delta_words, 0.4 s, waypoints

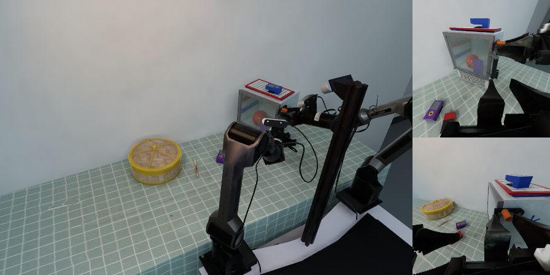R 325 607 1035, -72 19 66, 68 0 74, 37. L 278 649 944, 27 26 93, 96 0 -28, 41. Camera 841, 0 58 82, 100 0 0

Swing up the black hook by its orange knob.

R up 4 away 2 tipaway 0 close 5 L right 1 tipaway 0 close 1
